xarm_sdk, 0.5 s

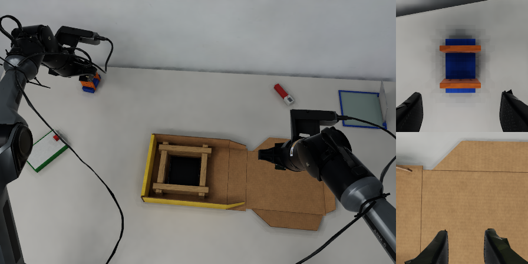R 309 -205 145, 34 2 -94, 2 -100 -1, 26. L 544 323 86, 32 -6 -95, -18 -98 0, 56. Camera 14 -31 821, 45 3 -89, 6 -100 0
right.set_servo_cartesian([309.3, -205.4, 145.2, -179.2, -20.1, 1.0])
right.set_gripper_position(218)
left.set_servo_cartesian([543.8, 323.0, 85.8, 179.9, -18.8, -10.1])
left.set_gripper_position(480)

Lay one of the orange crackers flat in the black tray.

right.set_servo_cartesian([309.3, -205.5, 145.2, -179.3, -20.0, 1.0])
right.set_gripper_position(223)
left.set_servo_cartesian([553.1, 323.0, 51.2, 179.9, -19.3, -9.8])
left.set_gripper_position(483)
